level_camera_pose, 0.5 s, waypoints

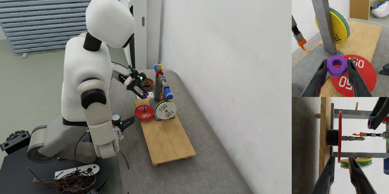R -63 736 672, 72 -1 69, -1 -100 -1, 16. L -8 660 766, 67 30 -68, -72 8 -69, 26. Camera 827, 0 66 75, 100 0 0
R484684418572499569499400499016 L498665441567530432428508431026

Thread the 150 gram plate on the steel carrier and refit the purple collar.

L498666432555535424418505443000
